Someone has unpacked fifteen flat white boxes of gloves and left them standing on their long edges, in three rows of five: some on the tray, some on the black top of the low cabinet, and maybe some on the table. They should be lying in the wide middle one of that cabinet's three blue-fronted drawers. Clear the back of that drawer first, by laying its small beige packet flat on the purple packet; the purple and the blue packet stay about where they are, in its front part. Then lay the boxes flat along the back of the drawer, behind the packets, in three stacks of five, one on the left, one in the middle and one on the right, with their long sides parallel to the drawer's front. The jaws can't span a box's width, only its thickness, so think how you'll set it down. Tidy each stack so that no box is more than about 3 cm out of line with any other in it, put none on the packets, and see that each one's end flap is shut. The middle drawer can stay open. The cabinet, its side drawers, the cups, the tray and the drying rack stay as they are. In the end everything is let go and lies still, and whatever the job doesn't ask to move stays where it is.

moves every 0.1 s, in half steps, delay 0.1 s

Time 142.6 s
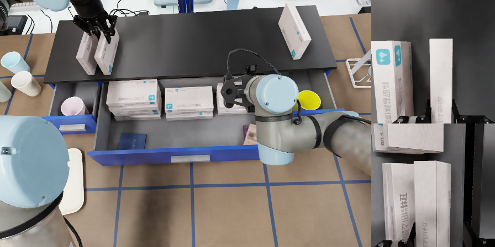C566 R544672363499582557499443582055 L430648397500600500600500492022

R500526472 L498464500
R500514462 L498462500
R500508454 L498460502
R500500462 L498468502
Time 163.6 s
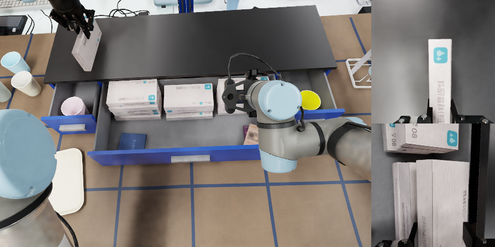C566 R545670358499582557499443582055 L415643398500600500600500492019

R500458462 L540448478500484494490
R501420440 L576428457500468488490
R531392424 L609410437500454482490
R561378415 L633396423502444478490
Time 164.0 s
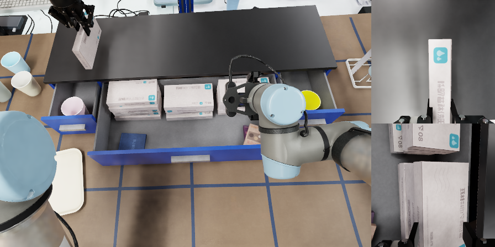C566 R545666353499582557499443582055 L419638396502600500600498498019

R559406435 L609420435502454482490
R577406435 L613418433502452482490
R589404435 L619416429504450482490
R603394429 L631406423506444480490
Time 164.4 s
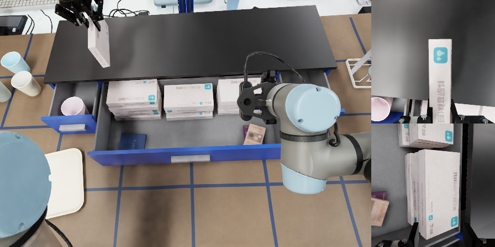C566 R552653344499582557499443582055 L433627388510600502598490519019

R584414445 L605424437506456484490
R589410441 L611420435506452484490
R564436457 L590448447506460486490
R546456472 L576472455506466488490
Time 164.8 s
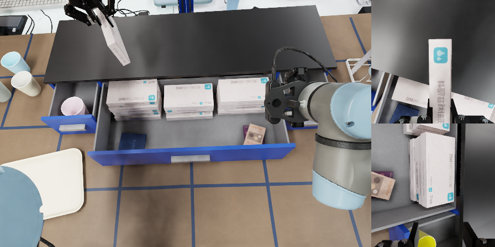C566 R563642337499582557499443582055 L446617381516599506591483538019

R526474484 L562494463506470490490
R514488494 L552508470506474490490
R506494498 L544516474506476492490
L542520476506476492490
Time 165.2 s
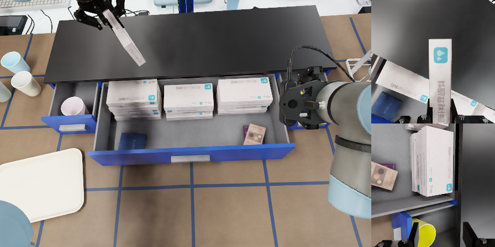C566 R567637334499582557499443582055 L454616376519598511584478550019

L540522476506476492490
L540522476506476492490
L540522476506478492490
L540522478506478494490
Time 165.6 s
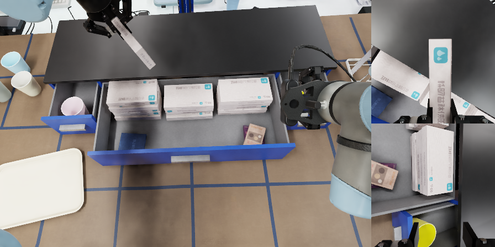C566 R567637334499582557499443582055 L458619373521597515578474557019

L540522478506478494490
L540524478506478494490
L540524476506478494490
L540524476506476494490
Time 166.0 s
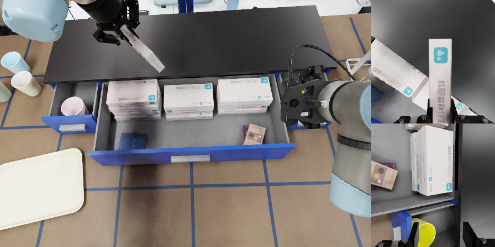C566 R567637334499582557499443582055 L463622371522596519571471564019

L538524476506478494490
L538524478506476494490
L538524478506478494490
L538524478508476494490
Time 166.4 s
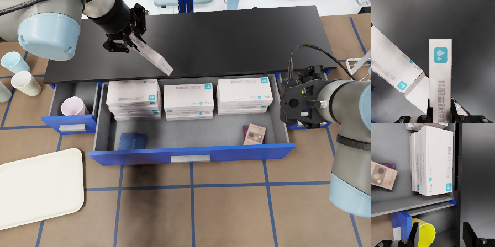C566 R567637334499582557499443582055 L467625369522595523564468570019

L538524476508476494490
L538522476508478494490
L538522476508478494490
L538522476508478496490
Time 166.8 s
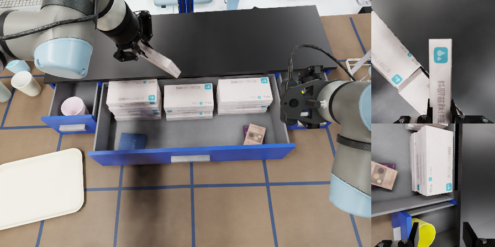C566 R567637334499582557499443582055 L471628366522593528556464575019

L538522478508478496490
L538524478508476496490
L538524478508478496490
L538524478508476496490
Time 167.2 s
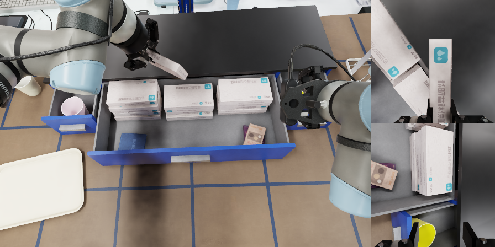C566 R567637334499582557499443582055 L475631364520592533548461578019

L538524476508478496490
L538522476508476496490
L538522476508476496490
L538522476508478496490
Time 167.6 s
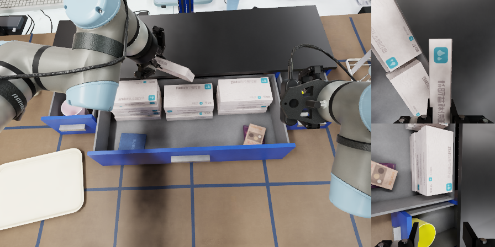C566 R567637334499582557499443582055 L480634361518591538540458582019

L538522476508478496490
L538524476508478496490
L538524476508478496490
L536524478510476496490
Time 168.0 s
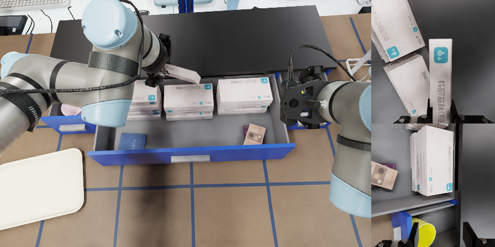C566 R567637334499582557499443582055 L484637359516589542532455584019

L536524478508478498490
L536526478508476498490
L536526478508478498490
L538528478508476498490
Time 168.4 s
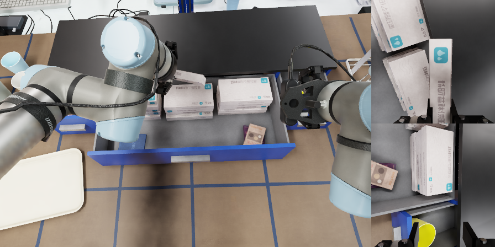C566 R567637334499582557499443582055 L488640356513588547523452585019

L536528478510478498490
L536526478508478498490
L528520482508482498490
L524522488506484498490
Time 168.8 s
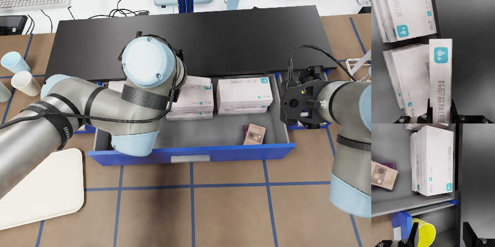C566 R567637334499582557499443582055 L492643354509586551514449585019

L520524492506484500490
L518526496506484500490
L516526498506486500490
L514522498504488500490
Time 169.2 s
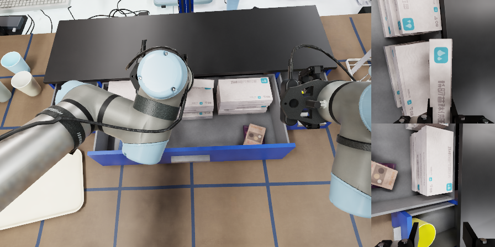C566 R567637334499582557499443582055 L495646353505584553508447584019

L510520502504490500490
L508518504504492500490
L506518506504494500490
L504518508502494500490
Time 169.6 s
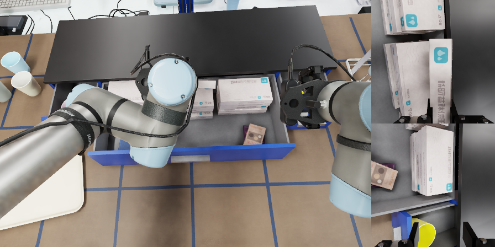C566 R567637334499582557499443582055 L496648354503584555505445583019

L502516506
L502516506502494500490
L502512506
L504510506
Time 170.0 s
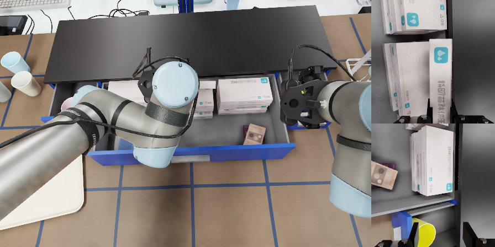C566 R567637334499582557499443582055 L496651355501583555503445583019

L504508506
L504508506502496498490
L502506504
L502506504
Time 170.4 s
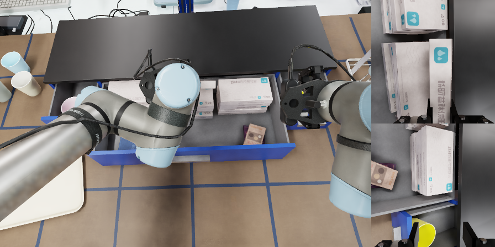C566 R567637334499582557499443582055 L496652355501583556501444583019

L502506504
L502506504502498500490
L502506504
L502506504
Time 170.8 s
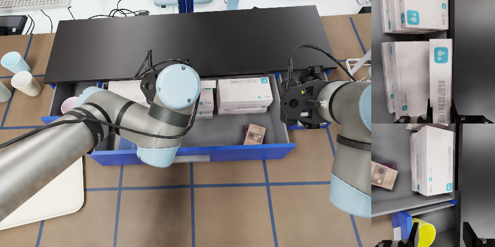C566 R567637334499582557499443582055 L496653356500583556500444583019

L502504502502498500490
L504504502
L504504502502496500490
L504504502
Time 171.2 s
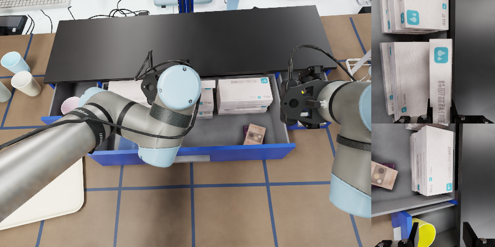C566 R567637334499582557499443582055 L496654357500582557500443582019

L502504502
hold
hold
hold
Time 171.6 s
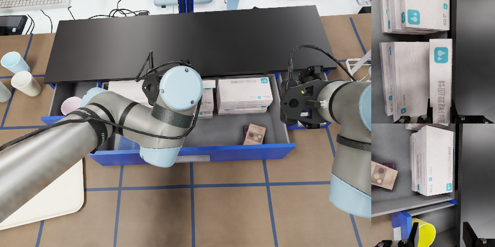C566 R567637334499582557499443582055 L496654357499582557499443582019

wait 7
L500510506
L500520514
L500528522
L498536526
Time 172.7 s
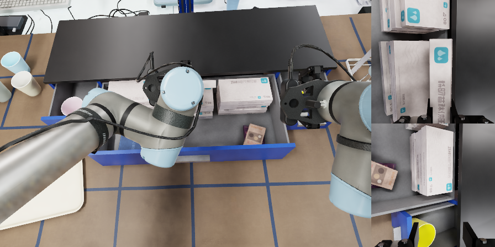C566 R567637334499582557499443582055 L496655357499582557499443582019

L498536532
L498536532
L498528524
L498518518
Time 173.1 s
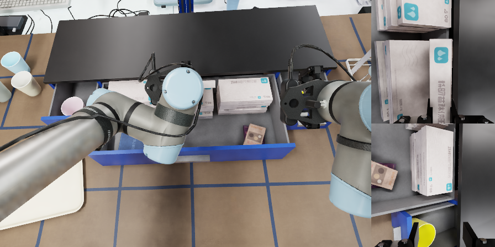C566 R567637334499582557499443582055 L496660360499582557499443582019

L498510510500500500536
L498504506500500500536
L500502504500500500536
L500500504500500500536
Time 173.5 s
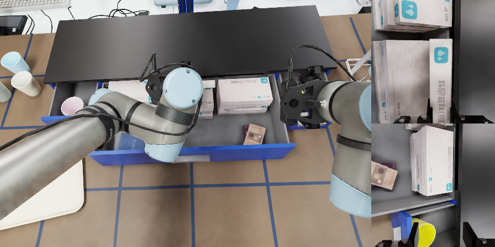C566 R567637334499582557499443582055 L496661362499582557499443582024

L500500504500500500527
L500500502500500500511
hold
hold
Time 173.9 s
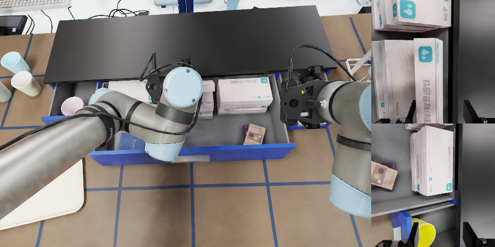C566 R567637334499582557499443582055 L496661362499582557499443582055

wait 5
L500512498
L500524498
L500524498
L500534496
L500538496
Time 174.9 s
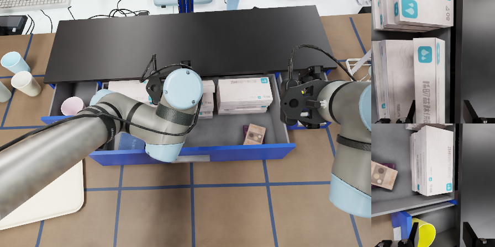C566 R567637334499582557499443582055 L496663362499582557499443582055

L500544496
L500548494
L500538496
L500526484
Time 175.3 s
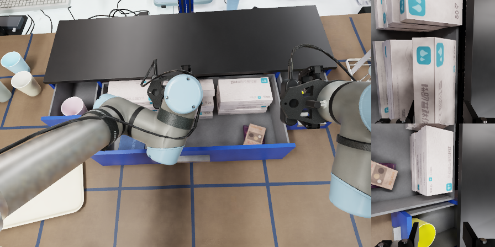C566 R567637334499582557499443582055 L496668362499582557499443582055

L502514474
L502506462
L502502456
L502496464
